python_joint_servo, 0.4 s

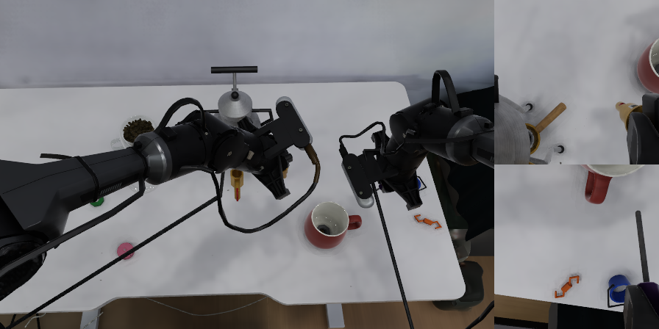R joints 11 100 -55 -13 46 -83, 305 -276 216, 9 -14 -99, 97 25 5, 11. L joints -46 113 -79 -7 25 27, 327 -76 272, 31 -48 -82, -91 -39 -12, 10. Camera -1 0 850, 49 -2 -87, -4 -100 1
right.servo_j([0.186, 1.748, -0.953, -0.224, 0.807, -1.447])
right.gripper.move(0.011)
left.servo_j([-0.812, 1.969, -1.373, -0.122, 0.436, 0.479])
left.gripper.move(0.010)

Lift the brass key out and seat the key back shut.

right.gripper.move(0.000)
left.servo_j([-0.687, 1.969, -1.525, -0.181, 0.785, 0.637])
left.gripper.move(0.000)
